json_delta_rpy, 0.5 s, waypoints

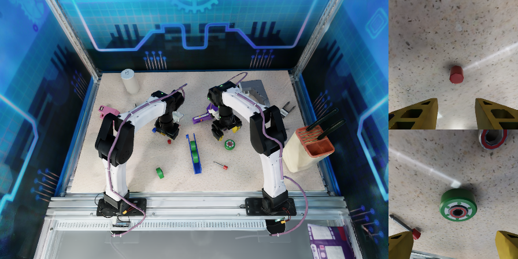R 304 -145 76, -25 -14 -96, 51 -86 -1, 70. L 306 124 69, -6 4 -100, -49 -87 0, 33. Camera -164 -8 951, 49 1 -87, 0 -100 -2

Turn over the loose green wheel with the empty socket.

{"right": {"position": {"x": -9.2, "y": -6.8, "z": -2.4}, "rotation": {"roll": -2.1, "pitch": 2.8, "yaw": -0.5}, "grip": 0.77}, "left": {"position": {"x": -0.3, "y": 0.2, "z": 0.8}, "rotation": {"roll": 0.1, "pitch": 0.5, "yaw": -0.6}, "grip": 0.36}}
